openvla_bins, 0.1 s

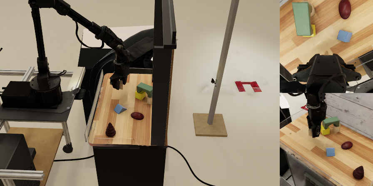R -74 -34 1079, -1 78 63, -57 51 -65, 33. Camera 712, 0 -78 -62

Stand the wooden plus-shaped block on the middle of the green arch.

140 124 123 128 128 127 61
